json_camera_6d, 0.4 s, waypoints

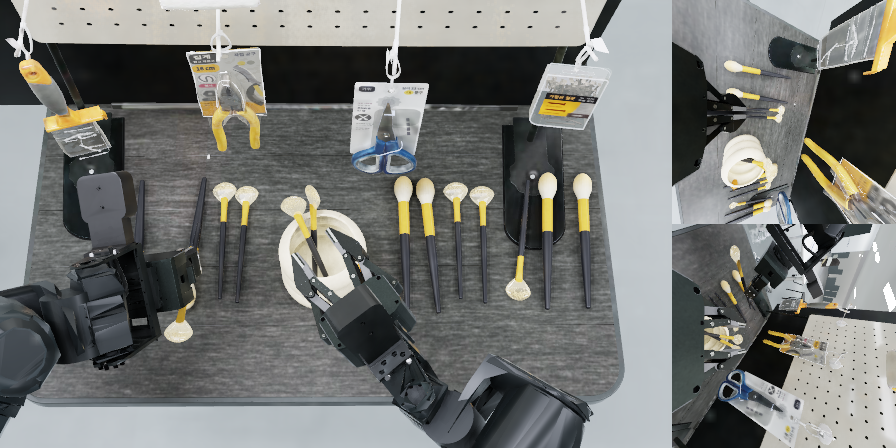R -16 33 991, -49 -66 57, 80 -60 -1, 35. L -174 43 1081, 23 -20 95, 96 -13 -25, 7. Camera 1143, 0 -39 -92
{"right": {"position": [-0.016, 0.033, 0.991], "rotation": [-0.347, -0.448, -0.824, 0.798, -0.603, -0.008], "gripper": 0.035}, "left": {"position": [-0.174, 0.043, 1.081], "rotation": [-0.174, -0.972, -0.161, 0.958, -0.129, -0.255], "gripper": 0.007}}

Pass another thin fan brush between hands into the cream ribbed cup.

{"right": {"position": [-0.029, 0.066, 0.935], "rotation": [-0.521, 0.000, -0.854, 0.614, -0.694, -0.375], "gripper": 0.026}, "left": {"position": [-0.097, 0.032, 1.000], "rotation": [-0.240, -0.947, 0.215, 0.798, -0.318, -0.513], "gripper": 0.000}}
